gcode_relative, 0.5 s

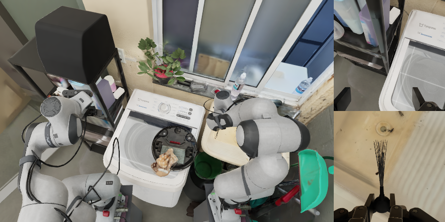R 428 -363 295, -1 -20 -98, -99 -11 4, 25. L 350 389 593, 47 1 -88, 0 -100 -1, 88. Camera -171 9 1438, 53 -1 -85, -1 -100 1

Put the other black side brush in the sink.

T1 G91 G1 X6.5 Y-72.9 Z-8.5 A-1.7 B-0.6 C-8.1 S0.0
